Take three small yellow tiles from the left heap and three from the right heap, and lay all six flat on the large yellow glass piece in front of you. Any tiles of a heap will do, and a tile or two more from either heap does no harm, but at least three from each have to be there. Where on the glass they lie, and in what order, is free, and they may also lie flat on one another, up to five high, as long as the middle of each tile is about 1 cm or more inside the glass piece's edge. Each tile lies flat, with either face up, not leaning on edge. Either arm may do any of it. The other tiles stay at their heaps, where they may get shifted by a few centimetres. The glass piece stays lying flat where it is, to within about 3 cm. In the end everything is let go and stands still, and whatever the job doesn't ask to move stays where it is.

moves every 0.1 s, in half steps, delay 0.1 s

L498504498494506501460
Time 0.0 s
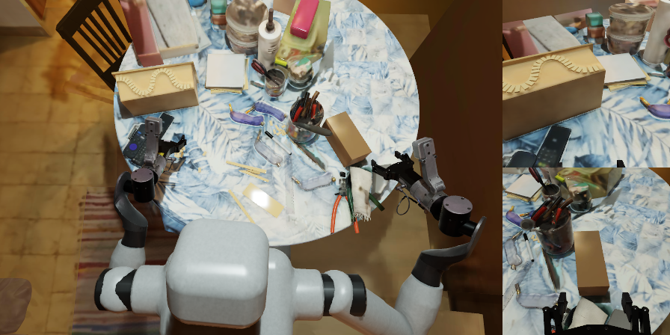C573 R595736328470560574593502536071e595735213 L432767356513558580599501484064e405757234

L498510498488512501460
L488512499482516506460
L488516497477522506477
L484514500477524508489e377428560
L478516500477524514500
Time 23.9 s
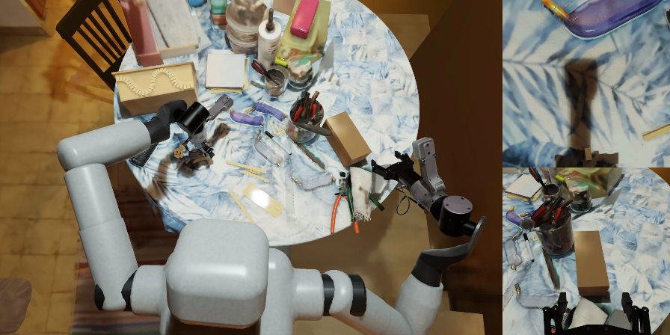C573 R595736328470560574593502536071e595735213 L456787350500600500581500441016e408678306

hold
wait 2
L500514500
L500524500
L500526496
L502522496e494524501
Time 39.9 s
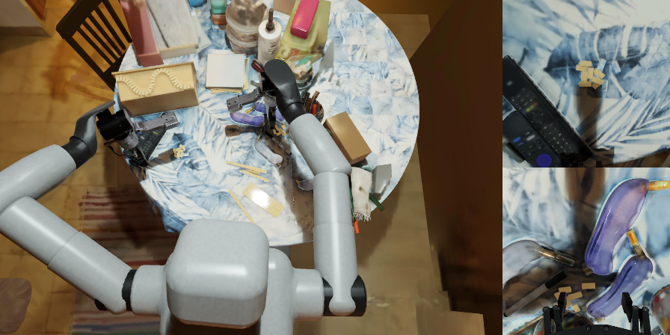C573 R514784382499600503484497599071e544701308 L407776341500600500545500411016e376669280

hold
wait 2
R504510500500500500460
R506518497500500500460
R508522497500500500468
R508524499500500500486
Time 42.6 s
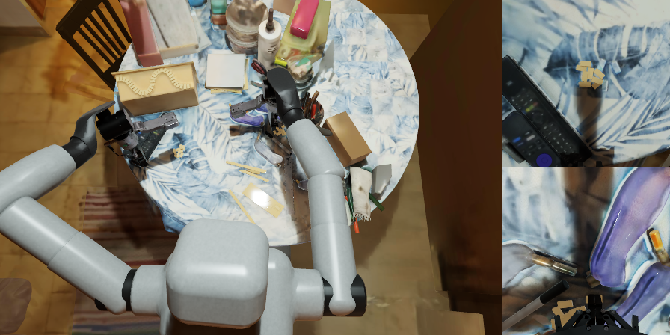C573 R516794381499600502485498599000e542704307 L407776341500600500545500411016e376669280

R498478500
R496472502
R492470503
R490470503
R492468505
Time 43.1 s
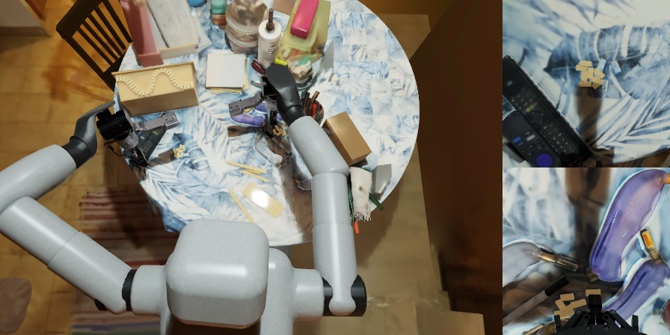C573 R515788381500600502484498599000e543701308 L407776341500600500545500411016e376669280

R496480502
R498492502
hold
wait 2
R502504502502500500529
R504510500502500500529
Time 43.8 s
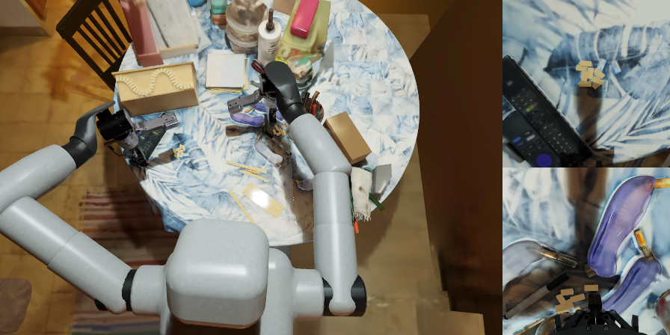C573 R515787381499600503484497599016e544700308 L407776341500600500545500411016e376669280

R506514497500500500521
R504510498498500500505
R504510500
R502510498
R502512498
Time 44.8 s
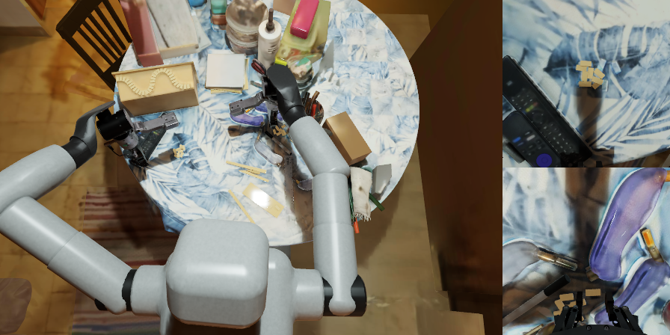C573 R516791381499600502485498599028e543702308 L407776341500600500545500411016e376669280

R500510500
R500510498e496496500
R500508500e496494500
R506506503
R500508502
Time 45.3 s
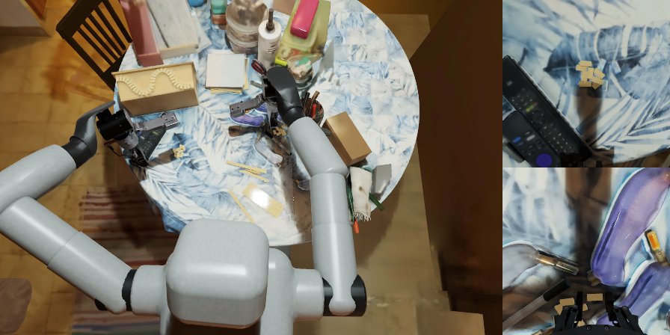C573 R516793381499600502485498599028e542703308 L407776341500600500545500411016e376669280

R500510498
R498506498
hold
hold
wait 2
R500502500500500500472
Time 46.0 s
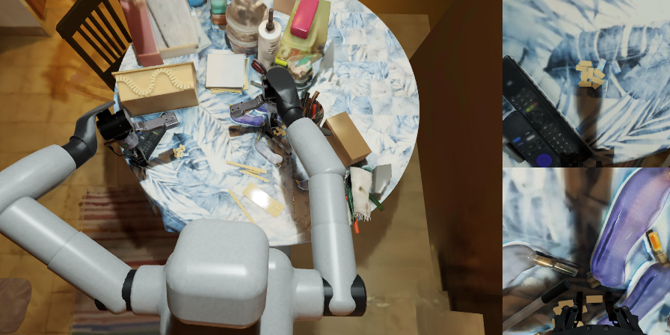C573 R516794381499600502484498599023e541703307 L407776341500600500545500411016e376669280

R500502500500500500472
R500500500500500500484
hold
hold
hold
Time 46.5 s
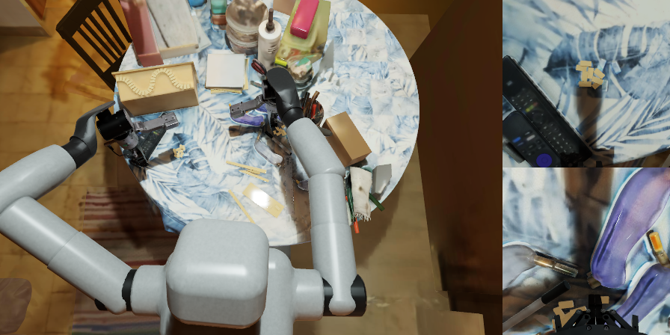C573 R516794381499600502484498599000e542703308 L407776341500600500545500411016e376669280

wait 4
R500488500
R500476500500504500500
R502474502
R502478502500516500516
R504480500500528500516
R504484498500532500513
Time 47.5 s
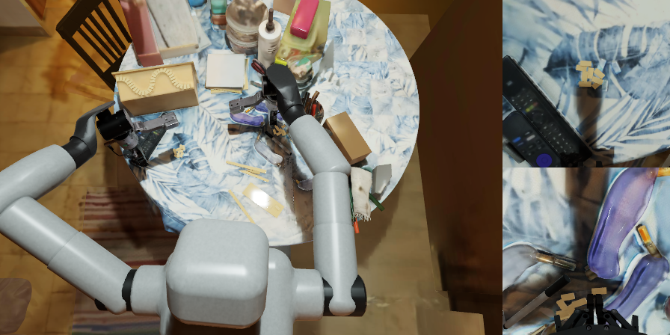C573 R516788381500600502500498600015e544700308 L407776341500600500545500411016e376669280

R502488500500534500500
R502492500498534500500
R502494500498534500500
R500498498500534502500
R500500498500534502500
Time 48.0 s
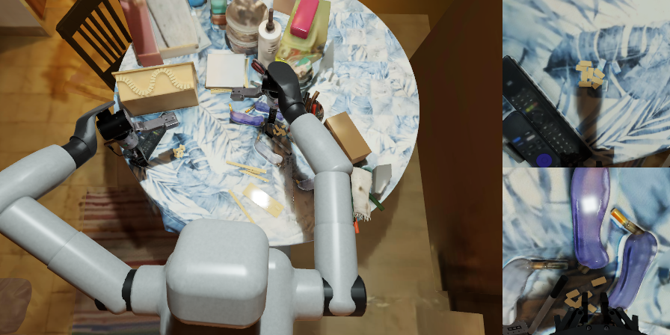C573 R517787381501600502528498596016e544699308 L407776341500600500545500411016e376669280

R502498498498536500500e496498500
R502498500498536500500
R504498500500534500500
R502498500500534500500
R502500498498534500500
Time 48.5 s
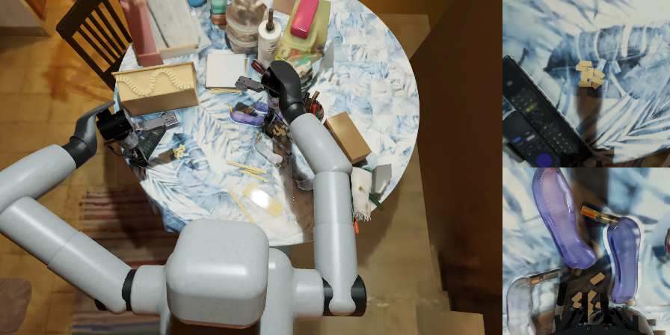C573 R518786380501600500560499580016e544700308 L407776341500600500545500411016e376669280

R500500498500536502500
R500500496500534502500
R500500496498532502500
R498500498498518502500
R508498503
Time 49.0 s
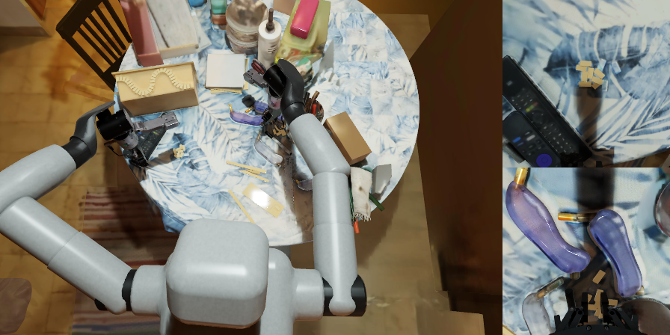C573 R517786380499600500578501563016e543700308 L407776341500600500545500411016e376669280

R506498501
R506500499
hold
hold
hold
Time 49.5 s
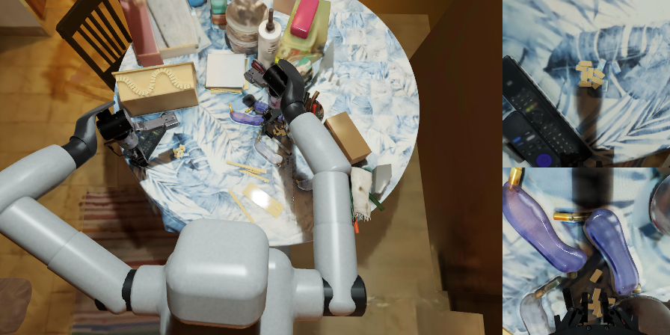C573 R518786380500600500578500563016e544699308 L407776341500600500545500411016e376669280

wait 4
R504510500
R510520499
R512528497
R512530497
R506522497
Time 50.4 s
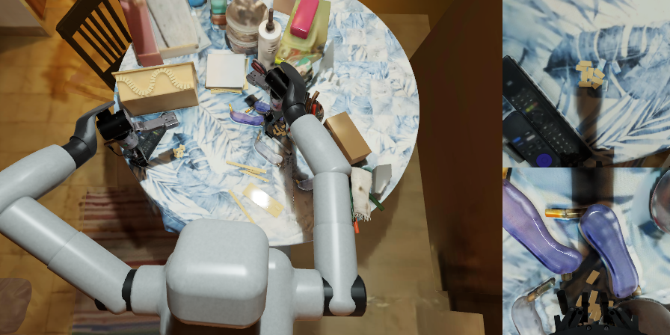C573 R520791379500600500578500563016e544701308 L407776341500600500545500411016e376669280

R502520500
R500520500
R498518498
R500512500
R500508498
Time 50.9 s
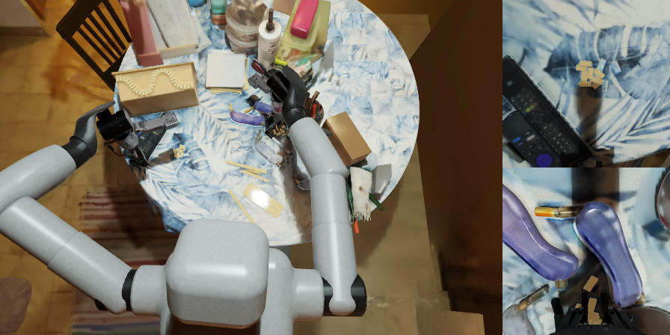C573 R521794379500600500578500563016e543704307 L407776341500600500545500411016e376669280

R500506496
R500506496
R500506498
R498504498
R500504498
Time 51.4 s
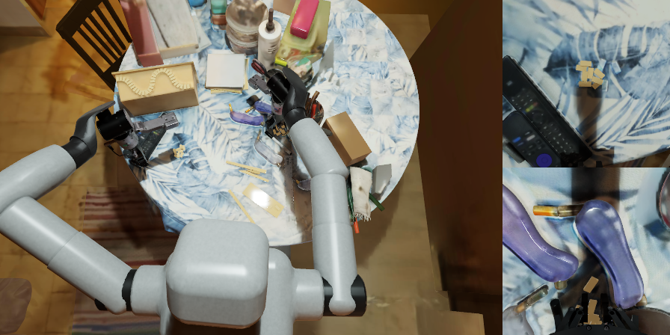C573 R521795379500600500578500563016e543704307 L407776341500600500545500411016e376669280

R500504498500500500491
R498504498500500500491
R498504498500500502495
hold
Re494492501
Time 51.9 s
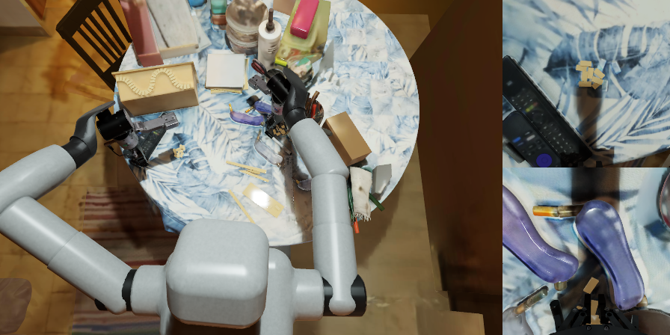C573 R521795379499600500578500563009e544704307 L407776341500600500545500411016e376669280

Re492492501
R502490500
R500478498
R496470504
R491468507
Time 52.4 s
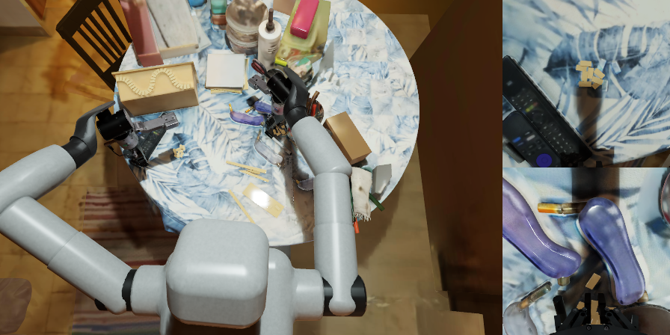C573 R520792379499600500578501563009e544701308 L407776341500600500545500411016e376669280

R487470507
R484470506500498498500e484484502
R490478505
R497488506
R500496504
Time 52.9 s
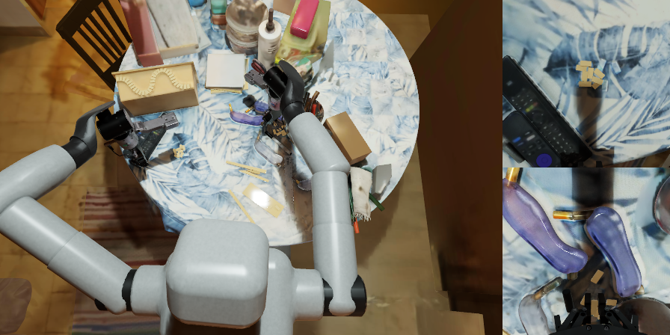C573 R518787379500600499578501563009e543698308 L407776341500600500545500411016e376669280

R500496504
hold
hold
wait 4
R496500498e506498499
R488500497502494502500e508494501
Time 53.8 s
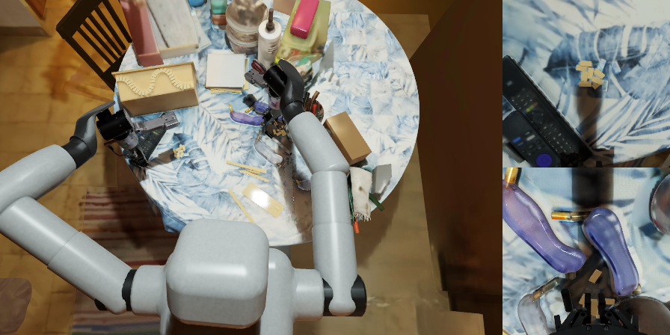C573 R517787380500600500577500564009e543697308 L407776341500600500545500411016e376669280

R477500490502490502500e512490501
R471498487502486500500e512486501
R458498480502482502500e512482501
R451500473504480502500e518476502
R450500461504478502500e522474502
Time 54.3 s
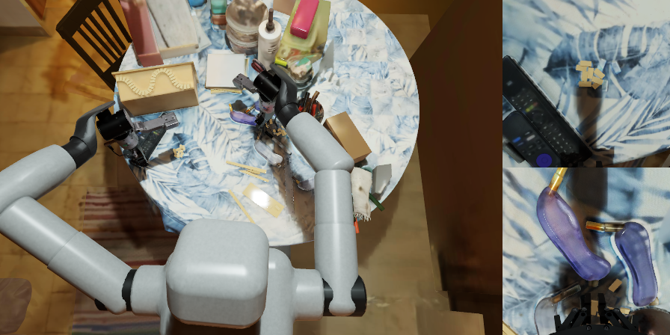C573 R506787375498600504566498575009e546693309 L407776341500600500545500411016e376669280

R447500449504476502500e524470500
R450500439502476502500e524468500
R455500426500478502500e524468498
R462500417500480502500e526468497
R471502406500480500500e526468495
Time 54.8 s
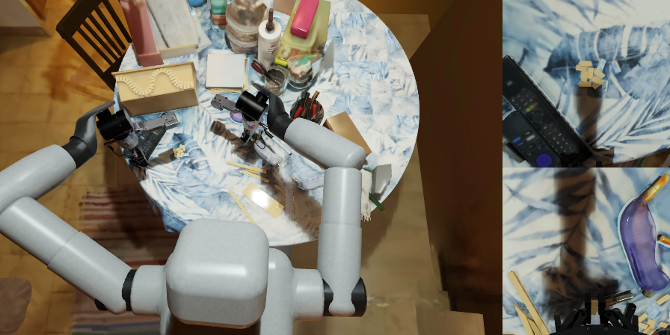C573 R493787356495600506550497586009e551686308 L407776341500600500545500411016e376669280

R480502401498482498500e524468496
R490502397496484498500e522470494
R500500400496486498500e522470494
R508500403496488496500e522472494
R515498410495492494500e518476494
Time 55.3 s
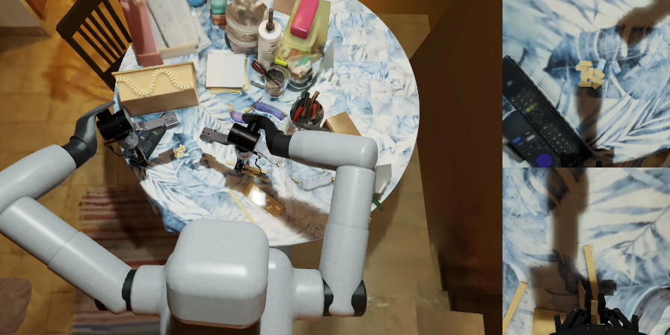C573 R491787333497600503540499592009e556679307 L407776341500600500545500411016e376669280

R516498420495494494500e516480494
R518498434498494496500e514484495
R515498450e512488495
R511498471498498498500e508492497
R507500489e502498500
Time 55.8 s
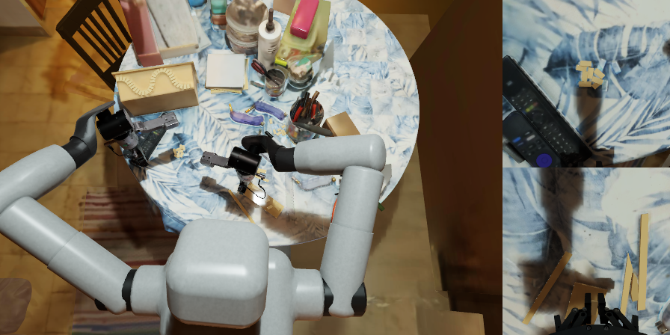C573 R494787318499600501536500593009e558676306 L407776341500600500545500411016e376669280

R504500498
R504500498
R504500498
R504500498
R504500498
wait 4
R497512494
R495522488
R492526485
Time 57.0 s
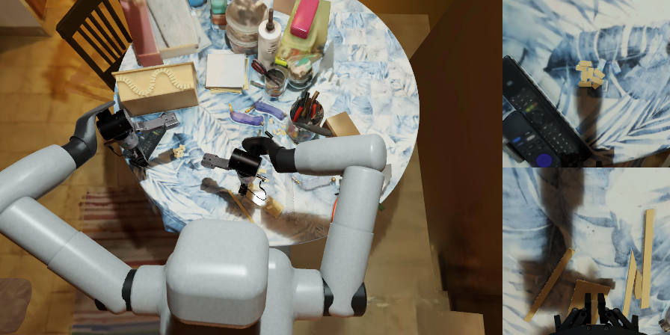C573 R495788317500600500536500593008e558676306 L407776341500600500545500411016e376669280

R493526491e478500504
R495526494e478500504
R500516502
R498510502
R496504502500500500510
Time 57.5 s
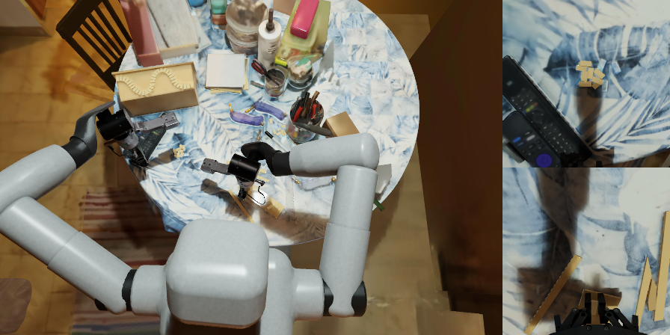C573 R494793316500600500536500593008e555677307 L407776341500600500545500411016e376669280

R498502500500500500510
R498500500500500500507
R498498500
R498488502
R498478502
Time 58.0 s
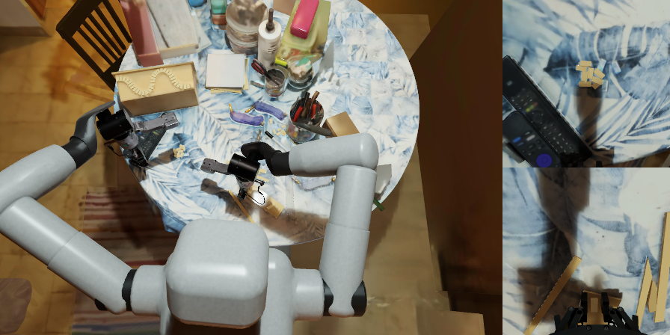C573 R494793316500600500536500593017e555677307 L407776341500600500545500411016e376669280

R501472506
R503470510
R503470514
R503472512
R503474514e497468492
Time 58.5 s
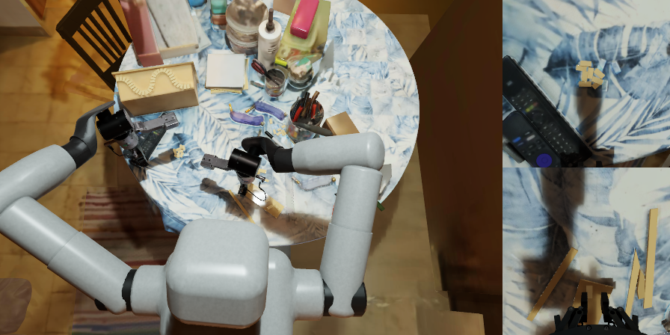C573 R495785318500600499536501593017e557671305 L407776341500600500545500411016e376669280

R503474514e495464490
R506472518
R506472516
R505478514
R501490510
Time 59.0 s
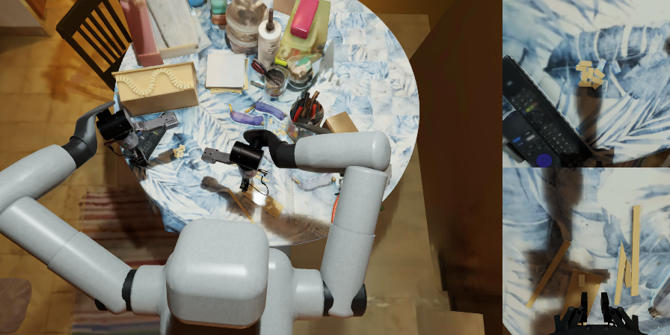C573 R496780320500600499536501593017e557667304 L407776341500600500545500411016e376669280

R498496504e494488497
Re494490497
hold
hold
hold
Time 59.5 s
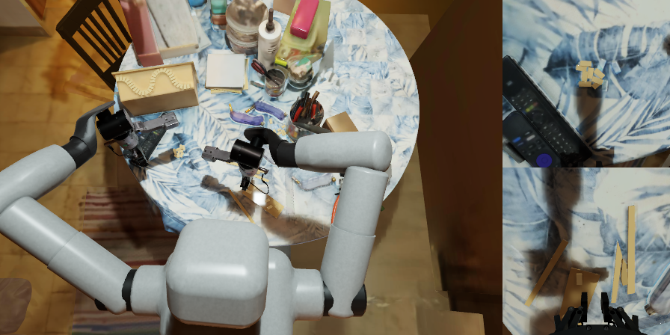C573 R496779321500600500536500593017e556666304 L407776341500600500545500411016e376669280

R499502506e498502500
R498504524500504500500e496506502
R501510546500510500500e493514507
R505514568500514500500e491522509
R510518581500518500500e487528511
R517520593500522500500e485534512
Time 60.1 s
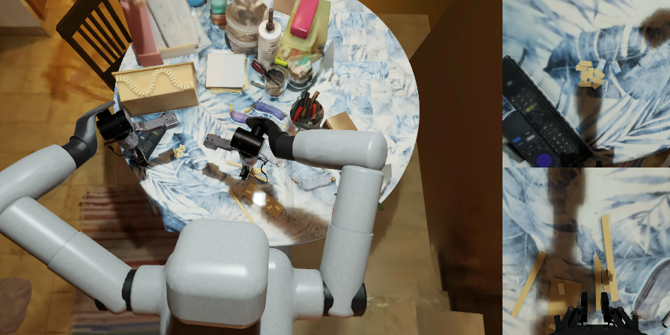C573 R497782336499600499546501589017e554671306 L407776341500600500545500411016e376669280

R526520600500524500500e483538512
R532518601500526500500e481542512
R540518599500526498500e479544510
R543516592500528498500e479544510
R546512582500528498500e481542508
